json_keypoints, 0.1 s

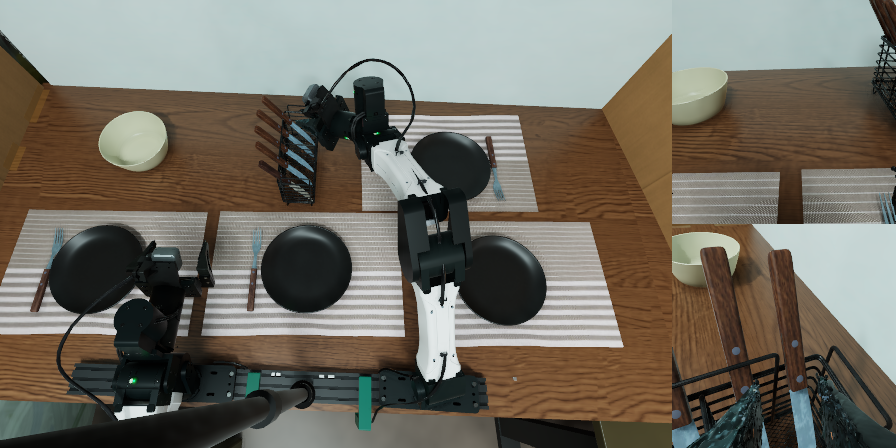R 557 34 181, 40 86 -32, 92 -38 14, 26. L 243 258 172, 98 5 -17, 4 -100 -7, 92. Camera 22 -50 861, 38 0 -92, 3 -100 1
{"right": {"points": [508.4, -69.2, 220.2, 535.4, 42.3, 178.0, 577.7, 24.9, 184.5]}, "left": {"points": [124.5, 251.2, 192.3, 244.9, 202.1, 167.7, 240.1, 313.5, 175.3]}}

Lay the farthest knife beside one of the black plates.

{"right": {"points": [518.8, -59.8, 221.9, 541.7, 54.0, 183.7, 584.1, 38.9, 191.6]}, "left": {"points": [124.5, 251.2, 192.3, 244.9, 202.1, 167.8, 240.1, 313.4, 175.4]}}
